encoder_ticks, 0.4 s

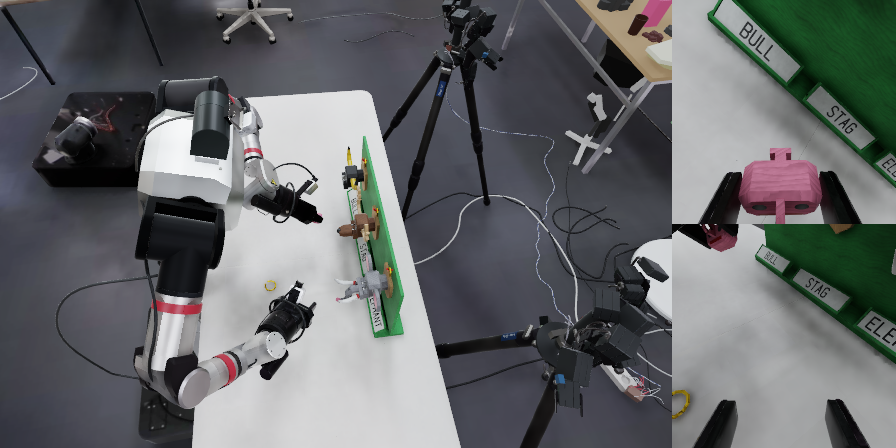R joints 6 -54 37 -102 -148 18 138, 194 -154 108, 48 73 -50, 83 -56 -2, 62. L joints -28 40 -68 -125 -22 88 -35, 257 132 144, 63 8 -77, 55 -74 38, 52. Camera 231 -695 1285, 7 57 -82, 99 -13 0
2117,1437,2465,888,359,2258,3619,62,1732,2502,1272,623,1803,3049,1652,52

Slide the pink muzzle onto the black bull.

2117,1437,2465,888,359,2258,3619,63,1653,2694,1132,663,1550,2981,1680,11
